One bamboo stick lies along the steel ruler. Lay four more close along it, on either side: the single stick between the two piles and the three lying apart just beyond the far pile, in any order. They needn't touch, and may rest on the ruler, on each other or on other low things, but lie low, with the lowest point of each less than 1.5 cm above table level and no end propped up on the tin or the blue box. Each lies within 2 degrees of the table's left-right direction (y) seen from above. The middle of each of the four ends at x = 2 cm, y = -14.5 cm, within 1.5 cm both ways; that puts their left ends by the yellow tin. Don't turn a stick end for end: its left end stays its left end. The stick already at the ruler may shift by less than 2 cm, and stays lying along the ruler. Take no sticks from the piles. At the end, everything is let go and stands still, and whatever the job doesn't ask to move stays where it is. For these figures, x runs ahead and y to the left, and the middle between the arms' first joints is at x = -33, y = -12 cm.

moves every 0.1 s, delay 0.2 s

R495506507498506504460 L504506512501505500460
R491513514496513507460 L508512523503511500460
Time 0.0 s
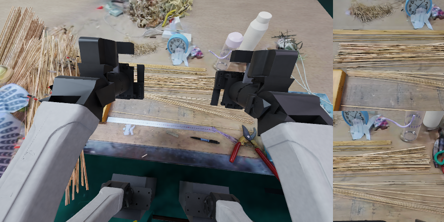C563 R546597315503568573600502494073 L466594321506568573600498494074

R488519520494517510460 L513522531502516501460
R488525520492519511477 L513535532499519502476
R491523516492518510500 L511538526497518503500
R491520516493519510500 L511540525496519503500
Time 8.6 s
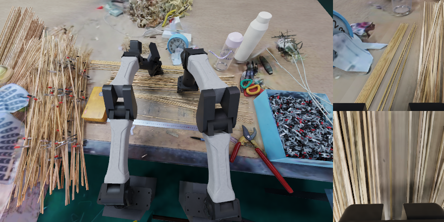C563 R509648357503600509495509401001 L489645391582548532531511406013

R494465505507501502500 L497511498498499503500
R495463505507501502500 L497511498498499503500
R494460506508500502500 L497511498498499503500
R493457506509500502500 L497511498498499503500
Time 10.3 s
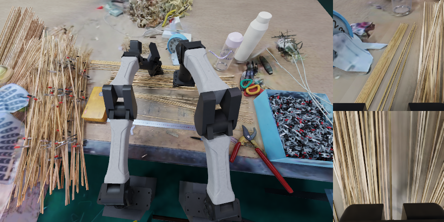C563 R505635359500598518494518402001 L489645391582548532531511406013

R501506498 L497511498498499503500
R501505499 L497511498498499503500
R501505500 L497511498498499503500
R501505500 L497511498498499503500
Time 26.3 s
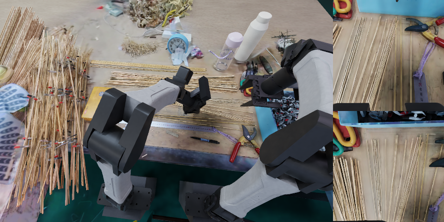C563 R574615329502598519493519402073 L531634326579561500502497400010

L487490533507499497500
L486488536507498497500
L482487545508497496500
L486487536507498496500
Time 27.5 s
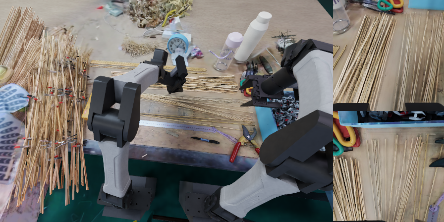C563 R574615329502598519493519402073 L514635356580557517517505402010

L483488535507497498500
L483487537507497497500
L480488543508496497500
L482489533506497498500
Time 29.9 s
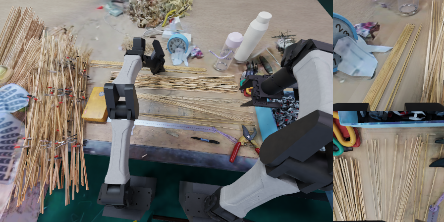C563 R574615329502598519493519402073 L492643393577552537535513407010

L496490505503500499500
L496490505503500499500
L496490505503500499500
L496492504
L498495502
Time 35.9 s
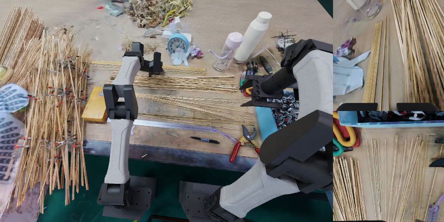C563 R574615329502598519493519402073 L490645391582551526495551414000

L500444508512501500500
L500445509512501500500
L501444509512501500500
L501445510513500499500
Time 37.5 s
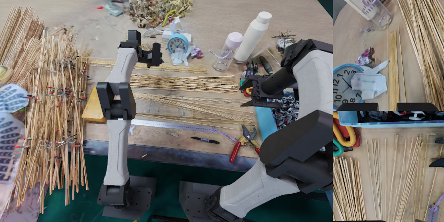C563 R574615329502598519493519402073 L490628393581548532494561421000

L500511500
L500511500
L500510500
L500507500
L500502500
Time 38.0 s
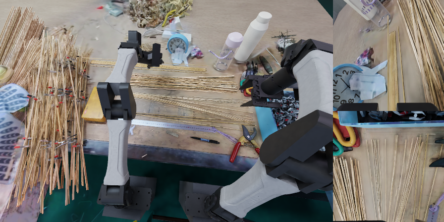C563 R574615329502598519493519402073 L490631393582549531494560420000

hold
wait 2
L504497494499500500500
L507494487497500500500
L514490474493500501500
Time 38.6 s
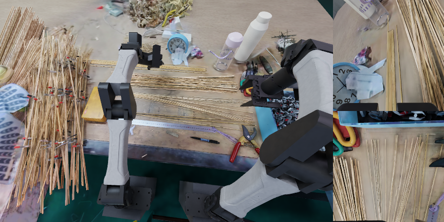C563 R574615329502598519493519402073 L490632393582549531494560420000

L521476466493500501500
L519464475
L518460475498499501500
L516467470496498501500
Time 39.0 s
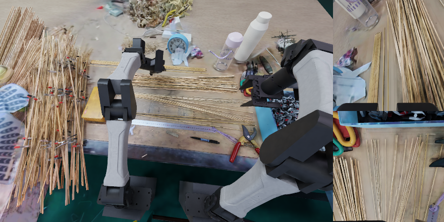C563 R574615329502598519493519402073 L496635384582552524493552415000

L517477464492497502500
L518482461491497502500
L521483460491497502500
L521483459491497502500
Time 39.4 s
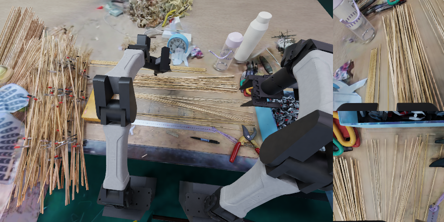C563 R574615329502598519493519402073 L502629375582553520492546411000

L513484471494497502500
L512486471494497502500
L513489467494497502500
L515491461492497503500
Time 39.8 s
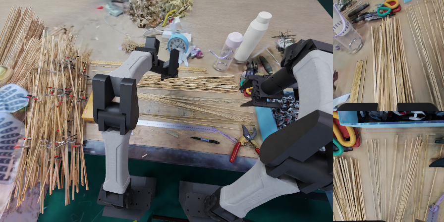C563 R574615329502598519493519402073 L511628364582555514491537407000

L512489470494497502500
L514488470494497502500
L514490467493497502500
L515492460492497502500
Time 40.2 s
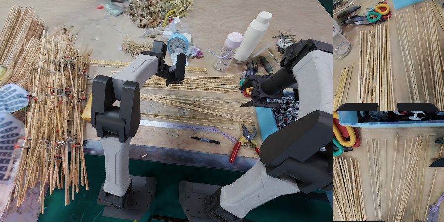C563 R574615329502598519493519402073 L517628355582557510490530405000

L511490470494497502500
L513491468494497502500
L513493466493497502500
L515496460491496502500
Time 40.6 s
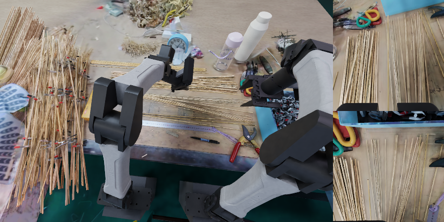C563 R574615329502598519493519402073 L523628346581558505490522403000

L511495470494497502500
L511496468493497502500
L512497466493497502500
L514499462492496502500
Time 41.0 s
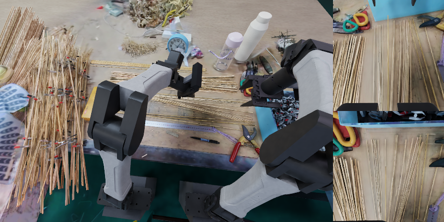C563 R574615329502598519493519402073 L530629336580559499489514402000

L510497470494497502500
L508497471493497502500
L506497475494496501500
L505497476495496501500
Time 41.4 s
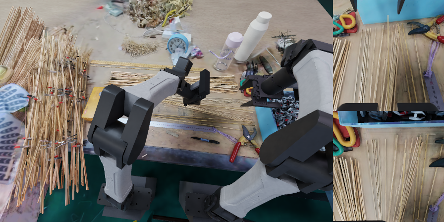C563 R574615329502598519493519402073 L536631327580560494489505401000

L504497478496496502500
L504495480497497502500
L502494483498497501500
L500494486498497501500
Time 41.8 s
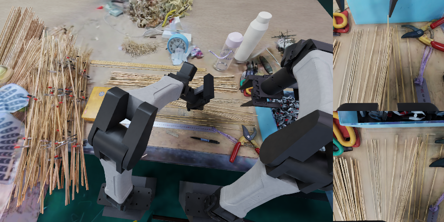C563 R574615329502598519493519402073 L539633322580560492490500401000

L499494487498497501500
L499494488
L500495487
L499494488499498501500
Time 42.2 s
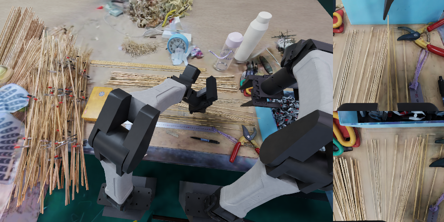C563 R574615329502598519493519402073 L541633319580560491491497400000

L497493490
L496493493
L495493494
L495493494
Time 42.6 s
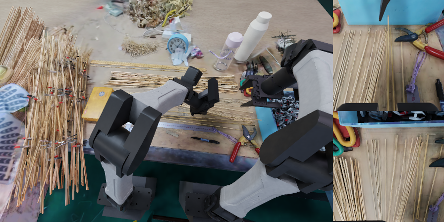C563 R574615329502598519493519402073 L542634318580560490491496401000

L495493494
L495493494
L497493496
L498496497
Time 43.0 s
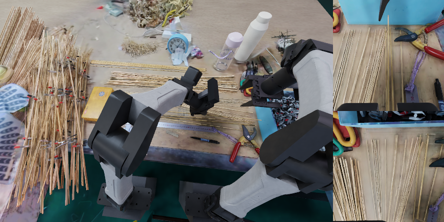C563 R574615329502598519493519402073 L541632317579560491492496400000

L498500498
L499502499
hold
hold
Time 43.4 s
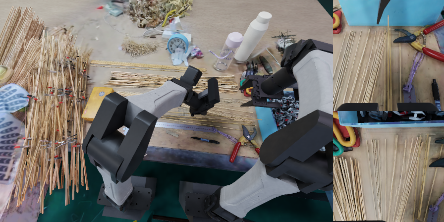C563 R574615329502598519493519402073 L540632316579560492492496400000

hold
L502509498
L504518496
L503523495
L501525496
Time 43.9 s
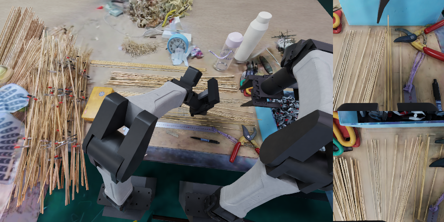C563 R574615329502598519493519402073 L541633316580560493492498400000

L499524498
L498524499
L498525498497500502500
L498526498497500502500
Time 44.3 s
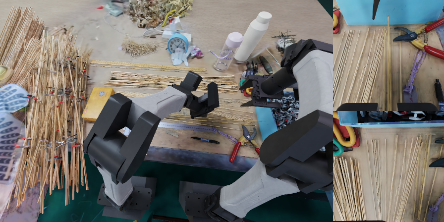C563 R574615329502598519493519402073 L542635315580559494492500400000

L498524498496500503500
L498521498496500503500
L498518499497500502500
L499517499497500502500
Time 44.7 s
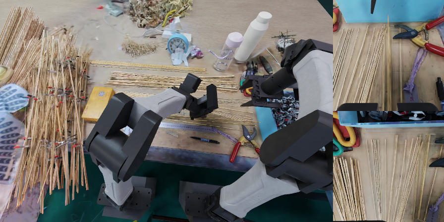C563 R574615329502598519493519402073 L542638315580559494492500400000

L499517499497500502514
L499517499497500502510
L499514499497500502506
L499507500
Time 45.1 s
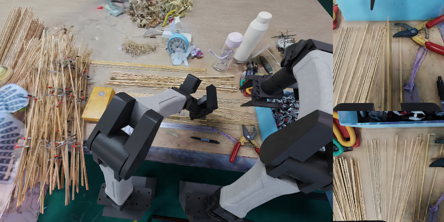C563 R574615329502598519493519402073 L541641315580560492492498400011

L500502500
hold
hold
hold
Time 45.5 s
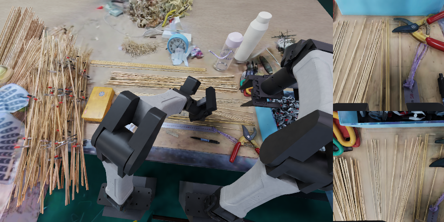C563 R574615329502598519493519402073 L541642314579561491492496400011

L500485502
L499471504
L495465520503498498500
L493460539509496494500
L488462546510495494500
L482470547510495494500
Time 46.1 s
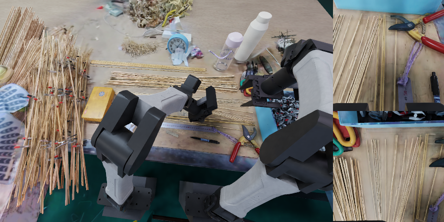C563 R574615329502598519493519402073 L538638317578562492496492400011

L482476547510496494500
L482483545508496495500
L488488532506498496500
L488491531505499496500
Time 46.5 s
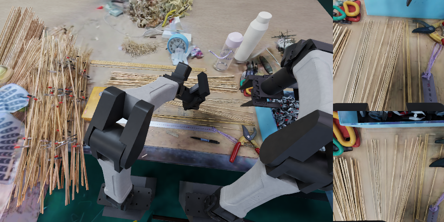C563 R574615329502598519493519402073 L532634330580561502503499400011

L487490534506498496500
L482489543507497496500
L485488534506498496500
L486489534506498496500
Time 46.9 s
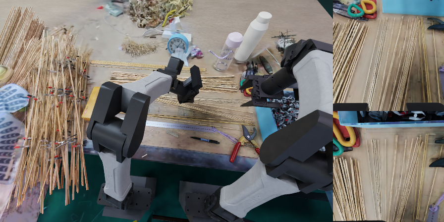C563 R574615329502598519493519402073 L526635339580560507508501400011

L486489535506498496500
L482489541507497496500
L485489532506498497500
L484489533506498497500
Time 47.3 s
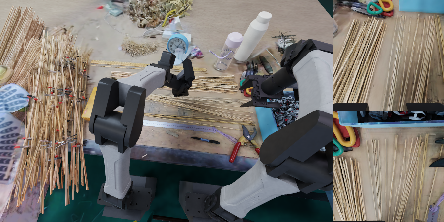C563 R574615329502598519493519402073 L520634349580558513513504401011

L485489535506497496500
L481489542507496496500
L484490533505497497500
L484489533506497497500
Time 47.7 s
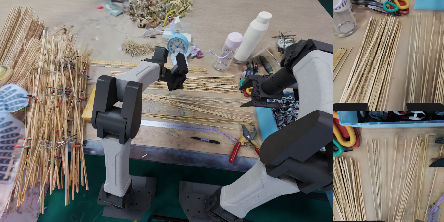C563 R574615329502598519493519402073 L515634359580557519518507402011

L484489535506497496500
L480489541506496496500
L482491532505497497500
L482492531504497497500
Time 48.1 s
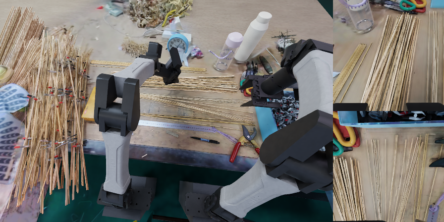C563 R574615329502598519493519402073 L508634371580554527524511404011

L483492533505497497500
L482492538506496496500
L477495539505495496500
L477496537504495497500
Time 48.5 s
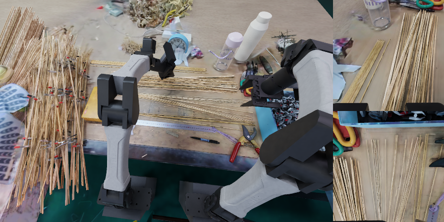C563 R574615329502598519493519402073 L503635379579552532528515405011

L483495527503497497500
L486495523503497497500
L489495521503498497500
L489495520502498497500
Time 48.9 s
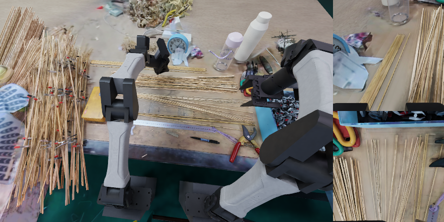C563 R574615329502598519493519402073 L496636389578551537533517407011

L490499516501498497500
L491501512501498497500
L493501508
L495500506
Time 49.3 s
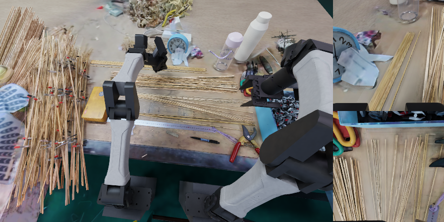C563 R574615329502598519493519402073 L494638394577550539536517408011

L496499505501500498500
L496499504
L496500504500500498500
L496499504
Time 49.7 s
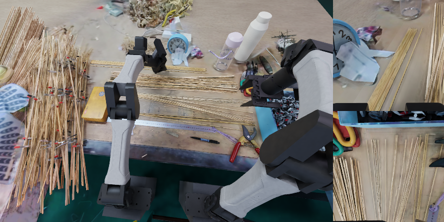C563 R574615329502598519493519402073 L494641394577550539537515408011

L496498503
L496495503
L496493503
L496493503
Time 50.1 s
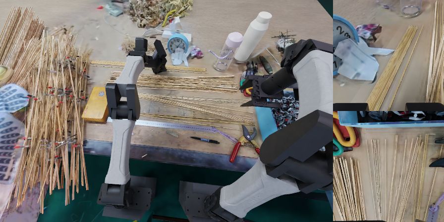C563 R574615329502598519493519402073 L494643394577550539537515408011

L496493503
L496494503
L498495502
hold
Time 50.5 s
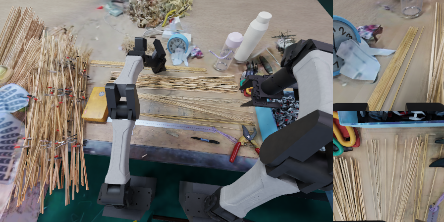C563 R574615329502598519493519402073 L493641395578549540537515408011

L501501499
L501502499
hold
hold
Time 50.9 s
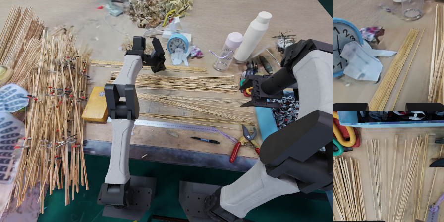C563 R574615329502598519493519402073 L492641395578549539537515408011

hold
L501504500
L501508501499500500500
L501512500
L501514499498500499500
L501513498497500499500
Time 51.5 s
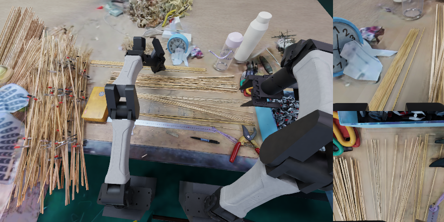C563 R574615329502598519493519402073 L492642395578549539537515408011

L501513497497500500500
L500516497497500500500
L500513497497499500500
L500515497497499501500
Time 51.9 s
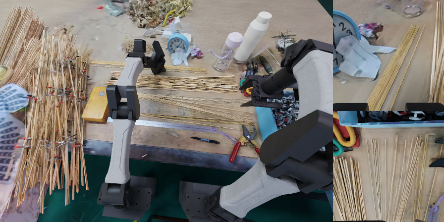C563 R574615329502598519493519402073 L493645395579548539537513408011

L500519496496499501500
L500519495496500501500
L500518495496500501500
L500518495496500501500
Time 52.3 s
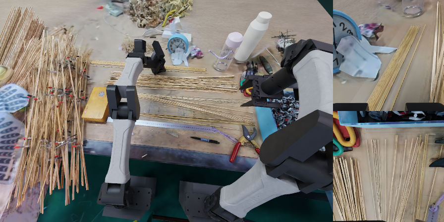C563 R574615329502598519493519402073 L493645396579548539537513408011

L499518496496500501500
L499518496496499501500
L499518496496499501500
L499518495496499501500
L500517495496499502500
L499517495496499502495
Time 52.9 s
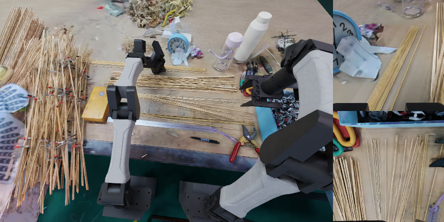C563 R574615329502598519493519402073 L493645396580547538537513408011

L496516496496498503495
L496514497502502505495
L496513496507507507500
L496511495512511509500
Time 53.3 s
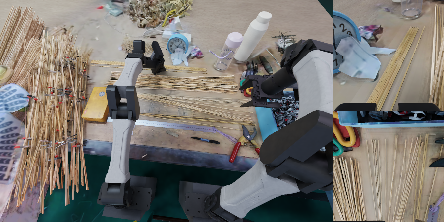C563 R574615329502598519493519402073 L493645395581546538536513408002

L497509495515513510500
L497507496516514511505
L497505496517514511500
L497502497518515511500
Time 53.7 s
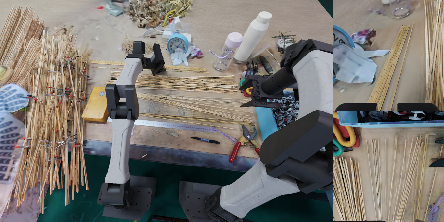C563 R574615329502598519493519402073 L493645395583545534520532407001

L497501497518515510500
L497497498518514510500
L499493500518514508500
L499479502516509506500
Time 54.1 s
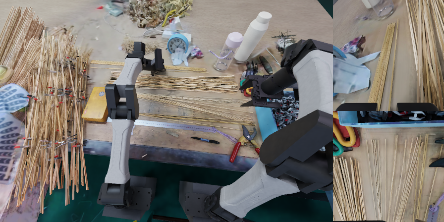C563 R574615329502598519493519402073 L493645394583547530504548412001

L499465507515505504500
L500456507513503502500
L500445509514501502500
L500445509513501501500
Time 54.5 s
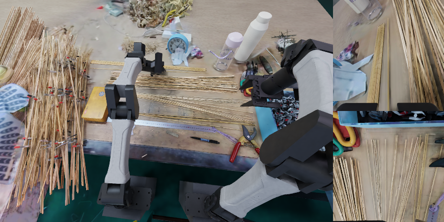C563 R574615329502598519493519402073 L493645393583548527496554416001

L499446509512500501500
L499446509512500501500
L500446509512500501500
L500446509512500501500
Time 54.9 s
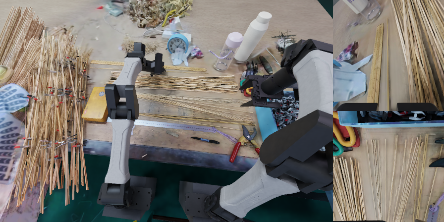C563 R574615329502598519493519402073 L493645393583549527495554416001

L500446509512500501500
L501447508512501500500
L502453506510501499500
L502465505508501498500
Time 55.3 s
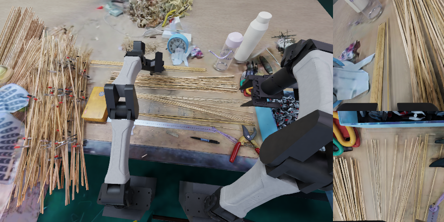C563 R574615329502598519493519402073 L492640394582550529495557418001

L502481503504501498500
L502497500
L502505499
L502506499
